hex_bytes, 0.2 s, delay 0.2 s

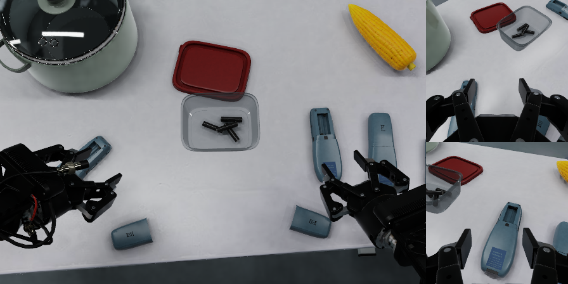R 219 786 213, -31 51 80, 93 -2 37, 59. L -191 756 200, 46 70 54, 76 0 -65, 67. Camera 877, -1 95 31, 100 1 0

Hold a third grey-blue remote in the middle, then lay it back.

77C8CD7987227D288F4F3800800800800800800382
